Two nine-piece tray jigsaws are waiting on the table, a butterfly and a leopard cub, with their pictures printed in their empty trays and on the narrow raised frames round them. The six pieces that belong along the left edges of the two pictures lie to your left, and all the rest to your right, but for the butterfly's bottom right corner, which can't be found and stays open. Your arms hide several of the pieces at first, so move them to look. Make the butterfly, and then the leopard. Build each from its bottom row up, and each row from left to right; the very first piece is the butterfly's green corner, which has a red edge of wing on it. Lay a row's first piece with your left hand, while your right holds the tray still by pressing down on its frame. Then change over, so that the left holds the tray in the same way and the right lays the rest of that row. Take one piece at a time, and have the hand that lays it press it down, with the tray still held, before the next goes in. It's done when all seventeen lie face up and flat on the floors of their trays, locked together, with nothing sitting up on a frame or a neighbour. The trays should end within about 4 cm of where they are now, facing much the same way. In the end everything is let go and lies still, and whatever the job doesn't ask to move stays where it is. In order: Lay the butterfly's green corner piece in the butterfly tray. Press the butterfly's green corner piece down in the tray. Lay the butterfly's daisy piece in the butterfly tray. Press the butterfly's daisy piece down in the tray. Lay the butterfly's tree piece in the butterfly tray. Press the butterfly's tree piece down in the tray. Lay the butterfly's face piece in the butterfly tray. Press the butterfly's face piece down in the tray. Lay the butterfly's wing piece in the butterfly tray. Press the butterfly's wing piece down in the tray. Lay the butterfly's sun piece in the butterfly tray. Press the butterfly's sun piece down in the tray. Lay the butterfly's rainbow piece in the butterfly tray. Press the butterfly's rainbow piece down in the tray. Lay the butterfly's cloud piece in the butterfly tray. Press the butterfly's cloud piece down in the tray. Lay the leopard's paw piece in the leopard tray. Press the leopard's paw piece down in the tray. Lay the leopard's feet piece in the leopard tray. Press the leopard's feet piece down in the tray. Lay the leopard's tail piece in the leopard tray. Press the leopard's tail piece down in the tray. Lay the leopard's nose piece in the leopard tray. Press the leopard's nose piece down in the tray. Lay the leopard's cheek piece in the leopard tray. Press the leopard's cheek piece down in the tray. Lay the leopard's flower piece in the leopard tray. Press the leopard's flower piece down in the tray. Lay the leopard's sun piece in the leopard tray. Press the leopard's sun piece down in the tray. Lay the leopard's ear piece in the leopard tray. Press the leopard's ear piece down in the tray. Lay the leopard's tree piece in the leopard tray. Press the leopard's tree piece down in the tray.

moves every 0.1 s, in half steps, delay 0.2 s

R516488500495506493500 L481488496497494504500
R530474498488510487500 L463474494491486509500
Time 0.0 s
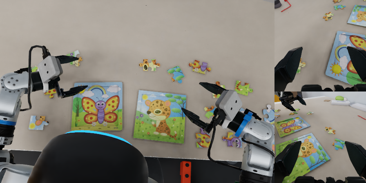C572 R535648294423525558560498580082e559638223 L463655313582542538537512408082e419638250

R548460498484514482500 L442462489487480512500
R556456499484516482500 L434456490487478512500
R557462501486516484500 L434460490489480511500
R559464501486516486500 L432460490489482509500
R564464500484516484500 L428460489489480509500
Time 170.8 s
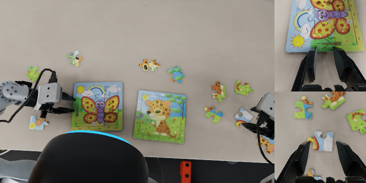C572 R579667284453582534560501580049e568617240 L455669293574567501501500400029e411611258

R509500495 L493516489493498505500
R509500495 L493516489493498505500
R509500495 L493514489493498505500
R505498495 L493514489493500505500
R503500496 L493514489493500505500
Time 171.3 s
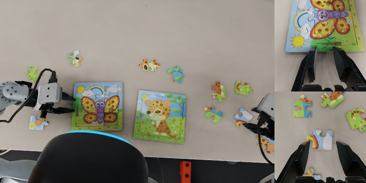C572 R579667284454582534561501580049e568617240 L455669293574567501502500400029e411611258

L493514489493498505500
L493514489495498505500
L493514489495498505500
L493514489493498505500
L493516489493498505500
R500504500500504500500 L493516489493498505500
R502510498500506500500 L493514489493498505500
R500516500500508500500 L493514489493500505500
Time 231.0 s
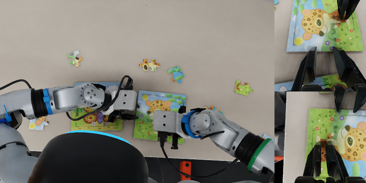C572 R515670275442581503506500600007e567608244 L502669287573567492489500401029e429625277

R509512491493502495500 L485520494495498509500
R497500492498502498500 L485520494495498509500
R485490494500500500500 L485520494495498509500
R487478494500506500500 L485520494495498509500
R491468495498510500500 L485520494495498509500
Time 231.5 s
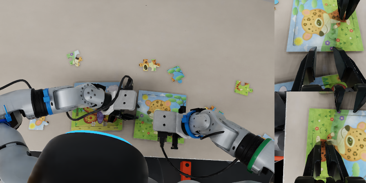C572 R515670275443582504507500600007e567608243 L502669287573567492489500401029e429625277

R509456505498524502500 L485520494495498509500
R521452509498536502500 L485520494495498509500
R541468519498544502540 L485520494495498509500
R547484524498544502540 L485520494495498509500
R556496529500546502530 L485520494495498509500
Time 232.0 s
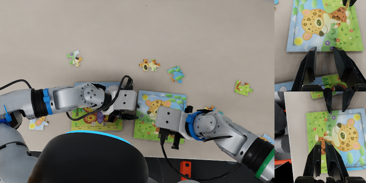C572 R518663276445582513523500597013e568603239 L502669287573567492489500401029e429625277

R562496533500546502510 L485520494495498509500
R562498533500546502500 L485520494495498509500
R564500532500548502500 L485520494495498509500
R566502530500548500500 L485520494495498509500
R568500530498548500500 L485520494495498509500
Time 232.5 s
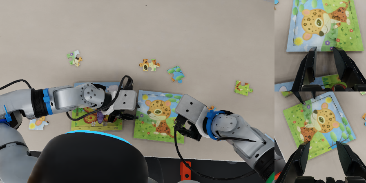C572 R530662282451582530553500585049e568599234 L502669287573567492489500401029e429625277

R568500530498548500500 L485520494495498509500
R570502528498550500500 L485520494495498509500
R570502528500550500500 L485520494495498509500
R572502527498550500500 L485520494495498509500
R572502529498550500500 L485520494495498509500
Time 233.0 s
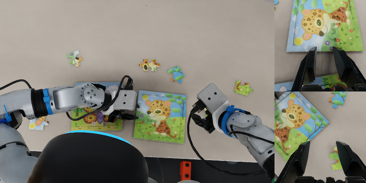C572 R543662289464582545579500562049e567598232 L502669287573567492489500401029e429625277

R572500529498550500500 L485520494495498509500
R570498532500548500500 L487520494495498509500
R570496532500548500500 L485520494495498509500
R571496534502548500500 L485520494495498509500
R570494532502550500500 L485520494495498509500
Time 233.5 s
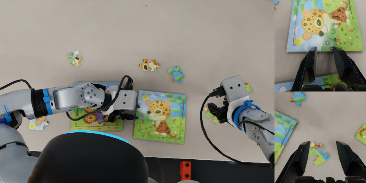C572 R558663295482583553595501530049e568599234 L502669287573567492489500401029e429625277

R570494532502548500500 L485520494495498509500
R562492529502542500500 L485520494495498509500
R551492522502534500500 L485520494495498509500
R540500517502530500500 L485520494495498509500
R532506514502526500500 L485520494495498509500
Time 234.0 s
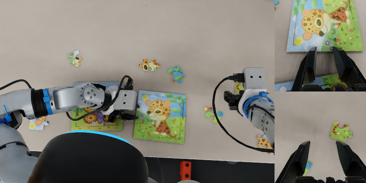C572 R571663302501583556600500499049e568602238 L502669287573567492489500401029e429625277

R526508513502524500500e501526508 L485520494495498509500
R524506511502520500500e502526504 L485520494495498509500
R518496516504516501500 L485520494495498509500
R517488520508514499500 L485520494495498509500
R517500510504516498500 L485520494495498509500
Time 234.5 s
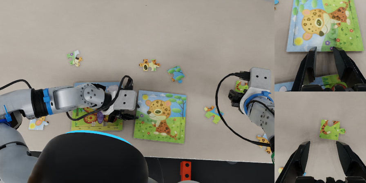C572 R576667303510584553598500482049e568606240 L502669287573567492489500401029e429625277

R513506508504516500500 L485520494495498509500
R511504507504514500500 L485520494495498509500
R509500505502508500500 L485520494495498509500
R507494505 L485520494495498509500
R506492503 L485520494495498509500
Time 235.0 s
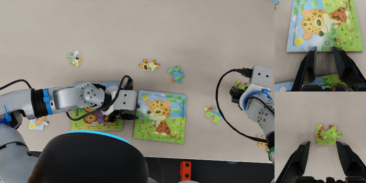C572 R578669305515583554596500473049e568608241 L502669287573567492489500401029e429625277

R506492503 L485520494495498509500
R504492503 L485520494495498509500
R504494503 L485520494495498509500
R502494502 L485520494495498509500
L485520494495498509500
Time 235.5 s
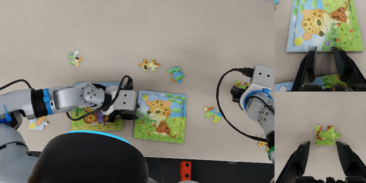C572 R579668305516583554596500472049e568609242 L502669287573567492489500401029e429625277

L485520494495498509500
L485520494495498509500
L485520494495498509500
L485520494495498509500
L485520494495498509500
R500502502 L485520494495498509500
R502504504500502500500 L485520494495498509500
R504514503 L485520494495498509500
R502522502 L485520494495498509500
R501528496 L485520494495498509500
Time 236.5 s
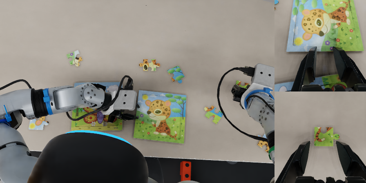C572 R579668306516583554596500471049e568609242 L502669287573567492489500401029e429625277

R501532488496500500500 L485520494495498509500
R499524490e500522496 L485520494495498509500
R499514494e500518496 L485520494495498509500
R497512492494498501486 L485520494495498509500
R495512491494498501486 L485520494495498509500
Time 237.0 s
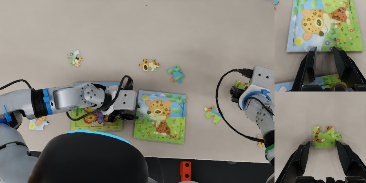C572 R580671306516582555595501470049e568611242 L502669287573567492489500401029e429625277

R495514493494498501491 L485520494495498509500
R493512493 L485520494495498509500
R493512493 L485520494495498509500
R493512493 L485520494495498509500
R498500496498500500507 L485520494495498509500
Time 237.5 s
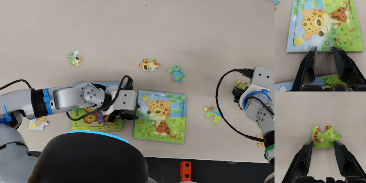C572 R580671306517582554595500470039e568612242 L502669287573567492489500401029e429625277

R498488502502500500500 L485520494495498509500
R498476502 L485520494495498509500
R500466502 L485520494495498509500
R505468505 L485520494495498509500
R510470513506502499500e501500496 L485520494495498509500
R510476513508502497500e500504498 L485520494495498509500
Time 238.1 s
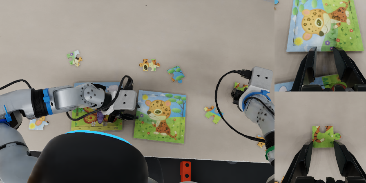C572 R579671304515584552596500472039e568611241 L502669287573567492489500401029e429625277

R512476515508502497500 L485520494495498509500
R514474514509504495500 L485520494495498509500
R512478513507504495500 L485520494495498509500
R509484509506502497500 L485520494495498509500
R505490505 L485520494495498509500
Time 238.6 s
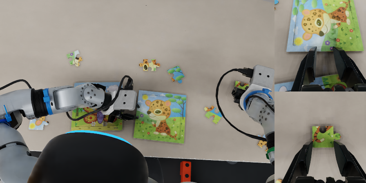C572 R579669305515584552596501471039e568612241 L502669287573567492489500401029e429625277

R502494504 L485520494495498509500
L485520494495498509500
L485520494495498509500
L485520494495498509500
L485520494495498509500
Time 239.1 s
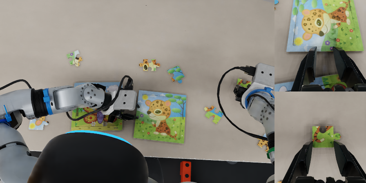C572 R579667306516583554596500471039e568611241 L502669287573567492489500401029e429625277

L485520494495498509500
L485520494495498509500
R491486495500490500500 L485520494495498509500
R481474490500478500500 L485520494495498509500
R465474480500464500500 L485520494495498509500
R448484474500456500500 L485520494495498509500
R442494471500452500500 L485520494495498509500
R438498473500450502500 L485520494495498509500
R438502473500450502500 L485520494495498509500
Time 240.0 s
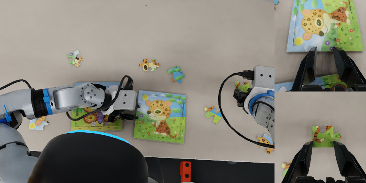C572 R575663302506583556600499490039e568606237 L502669287573567492489500401029e429625277

R444506469500450502500 L485520494495498509500
R444506467500452502500 L485520494495498509500
R444506467498452502500 L485520494495498509500
R442506467498452500500 L485520494495498509500
R441508465498452500500 L485520494495498509500
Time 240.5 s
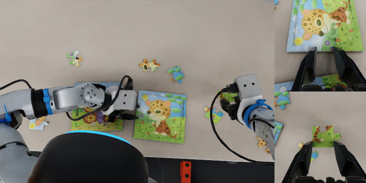C572 R563662296485582555596500526039e568600232 L502669287573567492489500401029e429625277

R445508462498452500500 L485520494495498509500
R445506462498452502500 L485520494495498509500
R445508462498452502500 L485520494495498509500
R445508460498452502500 L485520494495498509500
R443508461496452502500 L485520494495498509500
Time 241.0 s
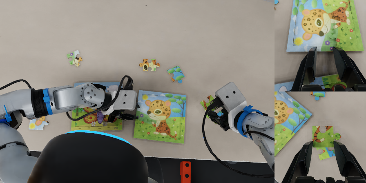C572 R552661289467582547581499558039e567597230 L502669287573567492489500401029e429625277

R445506460496452500500 L485520494495498509500
R445508460496452500500 L485520494495498509500
R443506461498452502500 L487520494495498509500
R443508463498452502500 L485520494495498509500
R447508464498454502500 L485520494495498509500
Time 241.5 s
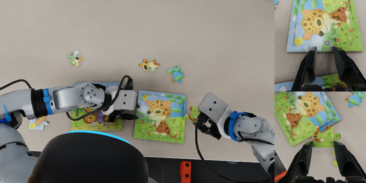C572 R541662282453582532556500583039e567597230 L502669287573567492489500401029e429625277

R460508473498466502500 L485520494495498509500
R471514479498474502500 L485520494495498509500
R476520483498476502500 L485520494495498509500
R478524485498478502500 L485520494495498509500
R484522486498482502500 L485520494495498509500
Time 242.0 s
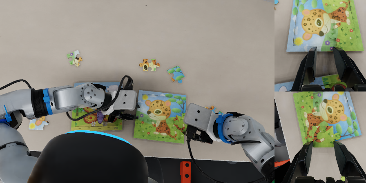C572 R533663277446582518531499595039e568600231 L502669287573567492489500401029e429625277

R486518486496486502500 L485520494495498509500
R488518485496486502500e504530501 L485520494495498509500
R488520487496486502500e504530501 L485520494495498509500
R491516493498486500500 L485520494495498509500
R494510499500488500500 L485520494495498509500
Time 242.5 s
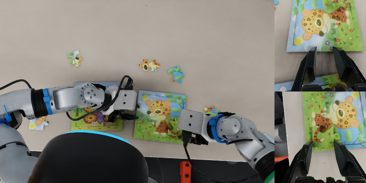C572 R530667274443582510518501598039e569605233 L502669287573567492489500401029e429625277

R495510491496494502500 L485520494495498509500
R495508491 L485520494495498509500
R493504491 L485520494495498509500
R493506491 L485520494495498509500
R493506491 L485520494495498509500
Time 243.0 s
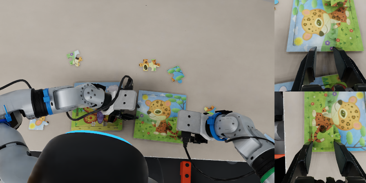C572 R530668275444582508513499599039e569608233 L502669287573567492489500401029e429625277

R495504493 L485520494495498509500
R497502494 L485520494495498509500
R498500496 L485520494495498509500
L485520494495498509500
L485520494495498509500
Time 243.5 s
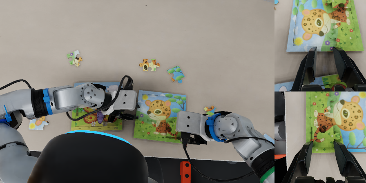C572 R529669274443582507513500599039e569608233 L502669287573567492489500401029e429625277

L485520494495498509500
L485520494495498509500
L485520494495498509500
R500504498 L485520494495498509500
R500506496 L485520494495498509500
R500506498 L485520494495498509500
L485520494495498509500
L485520494495498509500
L485520494495498509500
L485520494495498509500
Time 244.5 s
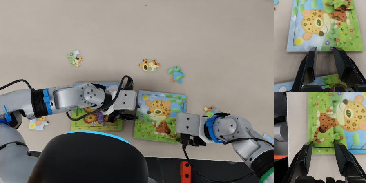C572 R529670273442581506513502599039e569609233 L502669287573567492489500401029e429625277

L485520494495498509500
L485520494495498509500
L485520494495498509500
L485520494495498509500
L485520494495498509500
L487520494495498509500
L485520494495498509500
L485520494495498509500
R502500502 L487520494495498509500
L485520494495498509500
L485520494495498509500
L487520494495498509500
L485520494495498509500
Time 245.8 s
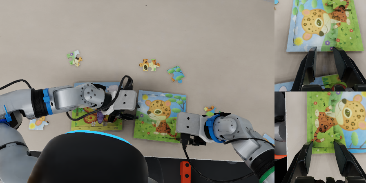C572 R529670274442582507513501599039e569609233 L502669287573567492489500401029e429625277

L485520494495498509500
L487520494495498509500
L485520494495498509500
L485520494495498509500
L487520494495498509500
L485520494495498509500
L485520494495498509500
L487520494495498509500
L485520494495498509500
L485520494495498509500
R500500500500500500514 L487520494495498509500
R500500500500500500510 L485520494495498509500
R500500500500500500505 L485520494495498509500
L485520494495498509500
L485520494495498509500
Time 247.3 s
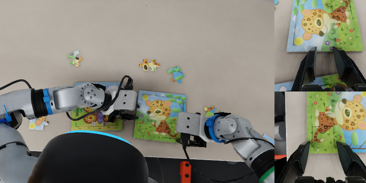C572 R529670274442582507513501599049e569609233 L502669287573567492489500401029e429625277

L485520494495498509500
R500490500 L485520494495498509500
R500482500 L485520494495498509500
R490484501500500500468 L485520494495498509500
R476490503500500500468 L485520494495498509500
R476502503500500500480 L485520494495498509500
R482506502 L485520494495498509500
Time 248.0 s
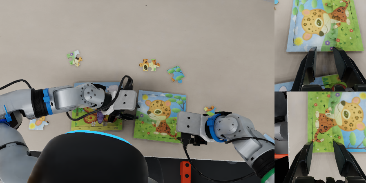C572 R529668274443582506512501599028e569608233 L502669287573567492489500401029e429625277

R494510501 L485520494495498509500
R498512500 L485520494495498509500
R502514498 L485520494495498509500
R505516495 L485520494495498509500
R507514493498502498500 L485520494495498509500
